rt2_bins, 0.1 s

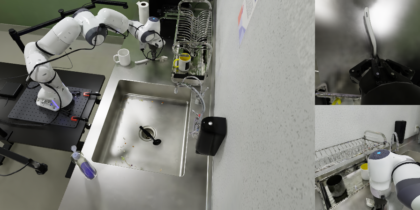R 524 508 22, -2 0 -100, -19 98 1, 10. Camera 751 -725 1194, -9 56 -82, 99 16 0

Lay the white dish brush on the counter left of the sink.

0 128 128 128 128 128 128 255
